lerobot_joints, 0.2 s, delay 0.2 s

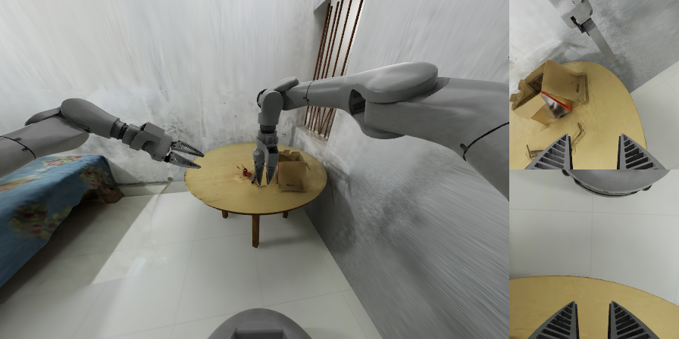R joints 61 -9 -116 -50 11 63 72, 578 -24 252, 10 2 -99, -17 99 0, 30. L joints -17 79 56 -82 -39 -22 -75, 577 250 361, 32 -76 -57, -80 11 -59, 45. Base. Head 0 30. Camera 41 25 621, 87 -1 -49, -1 -100 0
{"right_j1.pos": 61.1, "right_j2.pos": -9.2, "right_j3.pos": -115.9, "right_j4.pos": -50.0, "right_j5.pos": 11.3, "right_j6.pos": 63.2, "right_j7.pos": 71.9, "right_grip.pos": 25, "left_j1.pos": -16.8, "left_j2.pos": 78.8, "left_j3.pos": 56.2, "left_j4.pos": -82.4, "left_j5.pos": -38.5, "left_j6.pos": -22.1, "left_j7.pos": -75.4, "left_grip.pos": 38, "forward.pos": 0.0, "left.pos": 0.0, "turn_left.pos": 0.0, "pan.pos": 0.0, "tilt.pos": 30.0}

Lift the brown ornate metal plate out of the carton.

{"right_j1.pos": 61.1, "right_j2.pos": -9.2, "right_j3.pos": -115.9, "right_j4.pos": -50.0, "right_j5.pos": 11.3, "right_j6.pos": 63.2, "right_j7.pos": 71.9, "right_grip.pos": 25, "left_j1.pos": -16.8, "left_j2.pos": 78.8, "left_j3.pos": 56.2, "left_j4.pos": -82.4, "left_j5.pos": -38.5, "left_j6.pos": -22.1, "left_j7.pos": -75.4, "left_grip.pos": 38, "forward.pos": 19.1, "left.pos": -3.1, "turn_left.pos": -0.5, "pan.pos": 0.0, "tilt.pos": 30.0}
